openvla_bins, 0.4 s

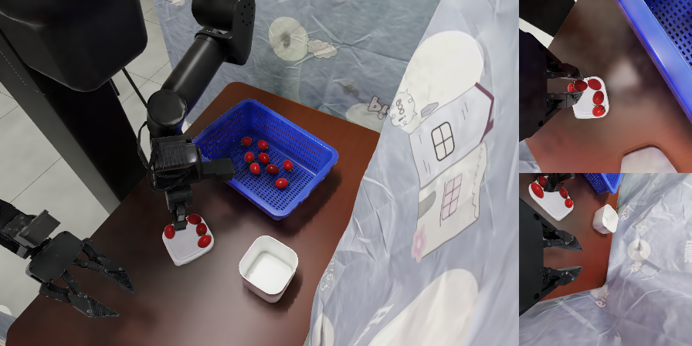R -254 233 592, 68 66 31, -38 68 -62, 40. L -212 128 846, -18 66 73, 33 74 -59, 28. Camera 803, 0 -57 -82

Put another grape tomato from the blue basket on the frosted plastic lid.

128 128 128 128 128 128 98 129 128 128 128 128 129 108
